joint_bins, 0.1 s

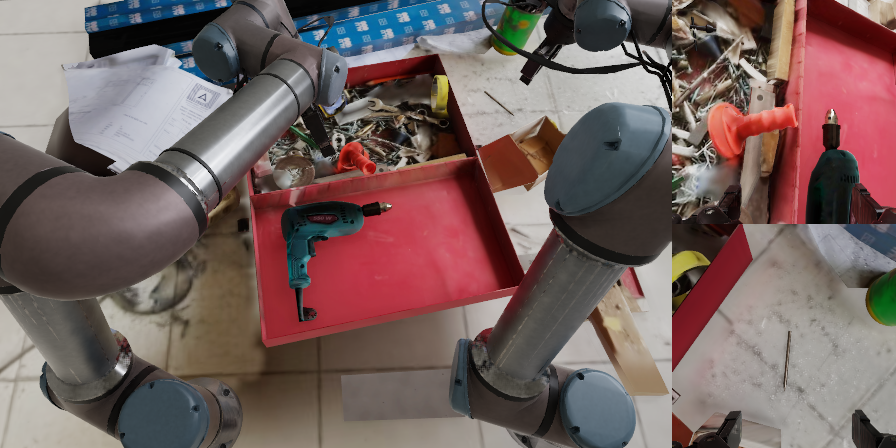R joints 72 -64 84 -113 -87 119, 678 -383 155, 5 2 -100, 70 -72 2, 87. L joints 64 -69 91 -97 -120 231, 496 76 164, -42 -33 -84, -84 -20 50, 87. Camera 3 56 944, 38 0 -92, -2 -100 -1

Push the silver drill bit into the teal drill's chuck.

131 133 126 126 127 134 254 128 128 128 128 128 128 255
